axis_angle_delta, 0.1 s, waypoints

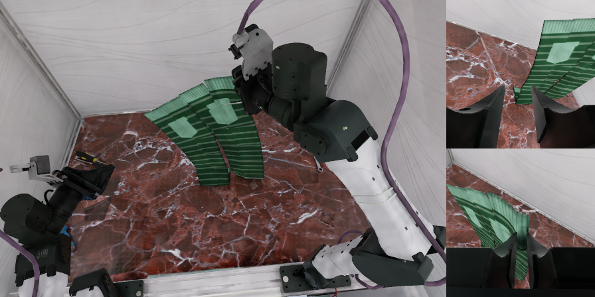R 332 -104 483, 88 42 -23, 47 -86 22, 12. L 267 257 295, 94 -34 -1, -27 -77 58, 34. Camera -89 -33 854, 57 -4 -82, -9 -100 -1

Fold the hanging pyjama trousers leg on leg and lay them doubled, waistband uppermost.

right position: 0.0 0.0 0.1; rotation: 0.31 0.95 0.03 0.2; gripper: 0.0
left position: 0.0 -0.1 0.3; rotation: 0.05 -0.46 -0.88 0.7; gripper: 3.4
